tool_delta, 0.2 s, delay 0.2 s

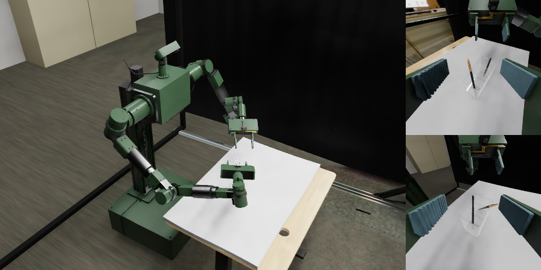R 166 1102 1359, 7 35 94, 100 1 -7, 80. L 215 1092 1499, 1 44 -90, -100 -1 -2, 80. Base. Head 0 50. Camera 1280, 0 56 83, 100 0 0

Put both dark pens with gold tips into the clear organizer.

done
